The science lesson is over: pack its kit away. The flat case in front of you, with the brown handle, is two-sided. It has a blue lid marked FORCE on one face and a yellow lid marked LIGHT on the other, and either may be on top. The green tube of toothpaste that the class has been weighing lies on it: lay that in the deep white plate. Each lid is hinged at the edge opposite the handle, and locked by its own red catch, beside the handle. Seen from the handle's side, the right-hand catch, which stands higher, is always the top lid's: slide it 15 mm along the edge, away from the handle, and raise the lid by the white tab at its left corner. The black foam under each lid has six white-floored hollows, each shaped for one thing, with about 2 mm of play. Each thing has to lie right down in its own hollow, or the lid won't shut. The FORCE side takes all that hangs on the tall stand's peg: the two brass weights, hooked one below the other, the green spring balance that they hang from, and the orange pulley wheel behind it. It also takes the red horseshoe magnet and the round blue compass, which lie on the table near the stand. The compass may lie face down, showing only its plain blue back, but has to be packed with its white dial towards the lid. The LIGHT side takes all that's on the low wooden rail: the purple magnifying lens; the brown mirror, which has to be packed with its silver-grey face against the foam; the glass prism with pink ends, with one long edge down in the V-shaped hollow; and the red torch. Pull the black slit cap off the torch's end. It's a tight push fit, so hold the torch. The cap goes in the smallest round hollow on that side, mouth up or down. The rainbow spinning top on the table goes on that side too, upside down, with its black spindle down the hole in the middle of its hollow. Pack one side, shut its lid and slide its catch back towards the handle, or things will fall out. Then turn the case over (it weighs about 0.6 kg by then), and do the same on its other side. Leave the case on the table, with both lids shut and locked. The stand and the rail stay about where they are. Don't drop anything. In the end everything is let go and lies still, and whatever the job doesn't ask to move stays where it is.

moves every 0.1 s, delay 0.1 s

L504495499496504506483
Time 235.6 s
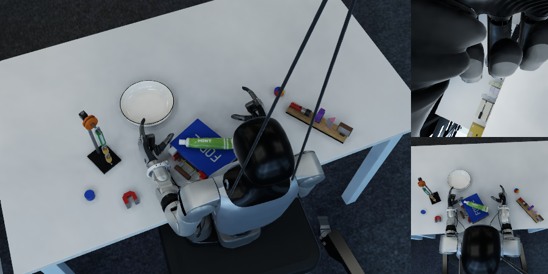C559 R525802468405481525530471591084e564792394 L462802444554482582416489553085e482792366

L508489497491507512483
L511486497488509516492
L512484498488510517500
L512486498488510517500
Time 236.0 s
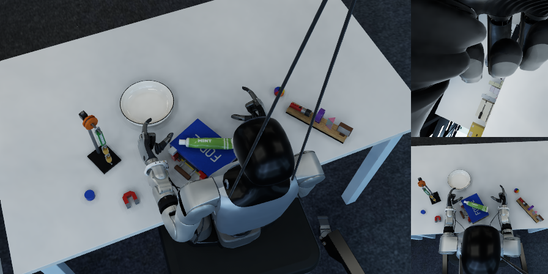C559 R525802468405481525530471591084e564792394 L465799443562497579422484561069e480792361

L511488497488510517500
L511489496487510517500
L511490496487509517500
L510491496487509517500
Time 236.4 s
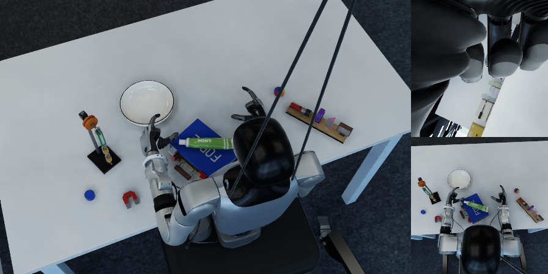C559 R525802468405481525530471591084e564792394 L469795442570518569434479572069e476790359

L510491496488509517500
L510491497488509518500
L509491496488509518500
L509492496488509517500
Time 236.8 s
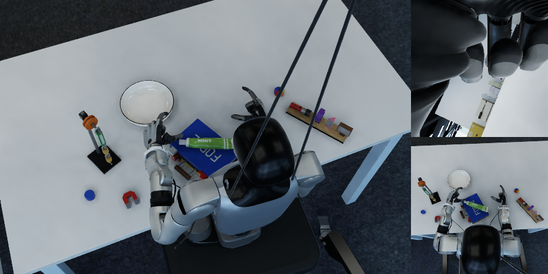C559 R525802468405481525530471591084e564792394 L474792440571546553450479584069e470787359

L508493496488508517500
L508494496488508517500
L507495496488508518500
L507495496488508518500
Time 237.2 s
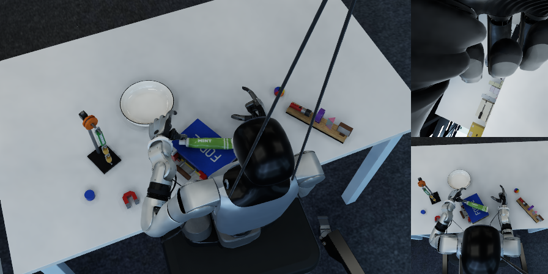C559 R525802468405481525530471591084e564792394 L478790439566567536466484593069e463783363

L507496497488508518500
L507497497488508517500
L507497496489508517500
L507498496489508517500
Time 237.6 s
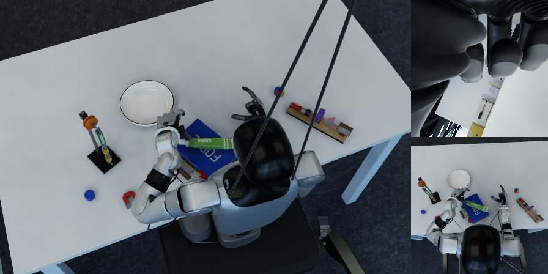C559 R525802468405481525530471591084e564792394 L483789438553583516481493598069e458777371

L507498497489508517500
L506499498488507518500
L505500497488507518500
L504504498489506517500
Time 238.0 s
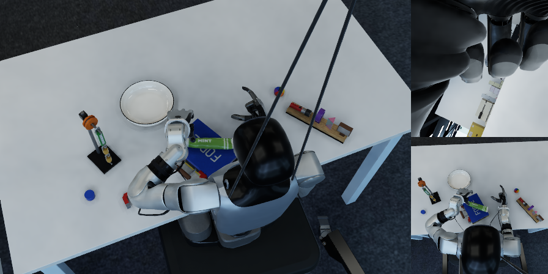C559 R525802468405481525530471591084e564792394 L487788436535594497496505600069e457771379

L504506498490506515500
L501508501494503510500
L497507502498500506500
L496506504501499503500
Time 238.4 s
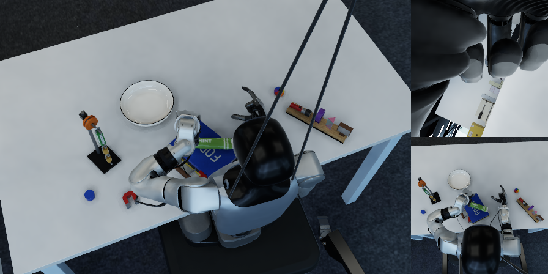C559 R525802468405481525530471591084e564792394 L490792434520597483503517599069e457768385

L496504505502499502500
L496504506503498501500
L496503505503498501500
L496502505503498501500
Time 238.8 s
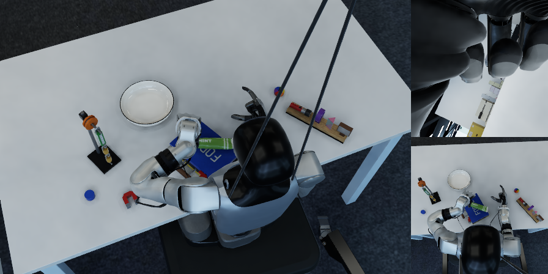C559 R525802468405481525530471591084e564792394 L490795434518597482503518598069e458769385

L496499506503498501500
L496497506503498500500
L496495506503498500500
L495495505503498500500
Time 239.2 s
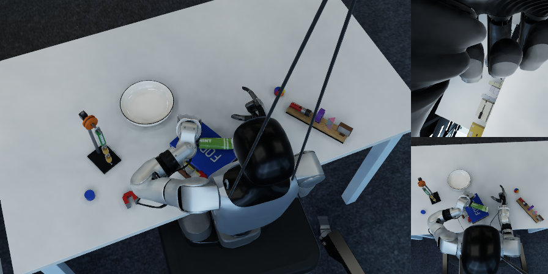C559 R525802468405481525530471591084e564792394 L490796434517597482503518598069e458770385

L495494505503498500500
L495494505503498500500
L496495505
L497497504
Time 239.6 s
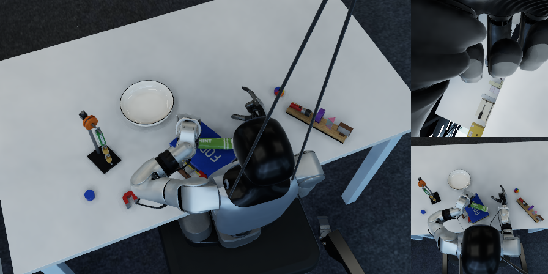C559 R525802468405481525530471591084e564792394 L489796434517597483503517599069e458770385

L498498502
hold
hold
hold
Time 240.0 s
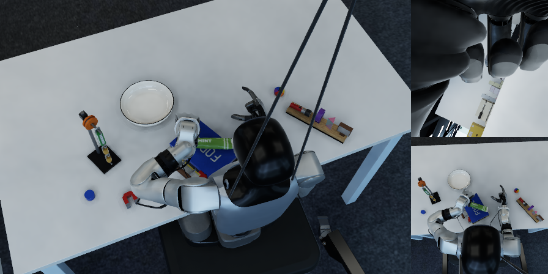C559 R525802468405481525530471591084e564792394 L489795435517597484502516599069e458770384

hold
L500502501
L500505501
L500507501
L500509500499499500500
L500511500
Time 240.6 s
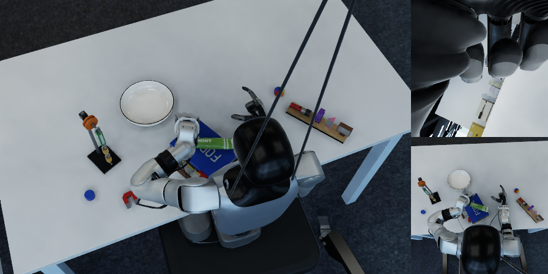C559 R525802468405481525530471591084e564792394 L488796436517597486502514599069e458770384

L500510499
L500510499
L501510499
L501511498
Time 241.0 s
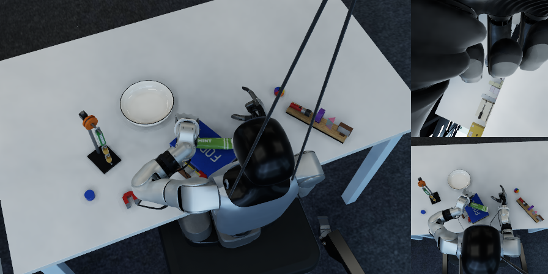C559 R525802468405481525530471591084e564792394 L488798436518597486501514599069e459771384

L501511498
L501510498
L501510498
L501510498
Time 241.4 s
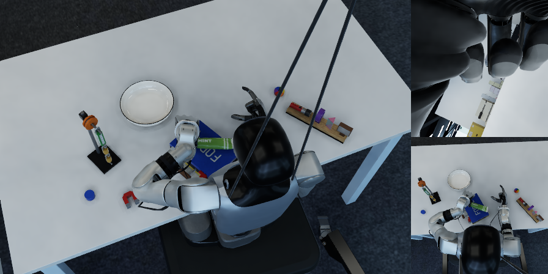C559 R525802468405481525530471591084e564792394 L488800436518597486501514599069e459772383

L501510498
L501510498
L501511497
L502511497
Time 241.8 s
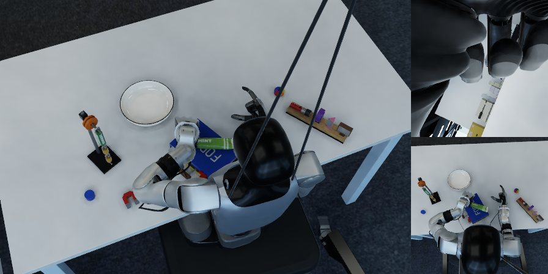C559 R525802468405481525530471591084e564792394 L488803436518597486501514599069e459773383

L500500500500500500500
L500500500500500500500
hold
hold
